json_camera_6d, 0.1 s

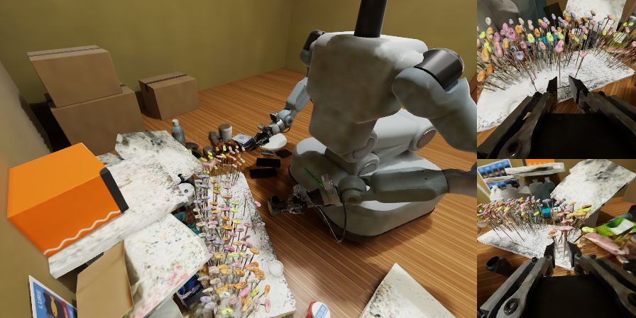R 67 -57 1184, -73 65 -22, -59 -44 68, 22. L 154 204 861, -87 33 36, 10 -61 79, 22. Camera 890, 0 -79 -61
{"right": {"position": [0.067, -0.057, 1.184], "rotation": [-0.348, -0.626, -0.698, -0.586, -0.435, 0.683], "gripper": 0.022}, "left": {"position": [0.154, 0.204, 0.861], "rotation": [-0.474, -0.726, -0.498, 0.099, -0.606, 0.789], "gripper": 0.022}}

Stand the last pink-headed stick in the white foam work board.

{"right": {"position": [0.061, -0.064, 1.196], "rotation": [-0.345, -0.630, -0.696, -0.579, -0.440, 0.686], "gripper": 0.022}, "left": {"position": [0.154, 0.204, 0.861], "rotation": [-0.475, -0.726, -0.498, 0.099, -0.606, 0.789], "gripper": 0.022}}
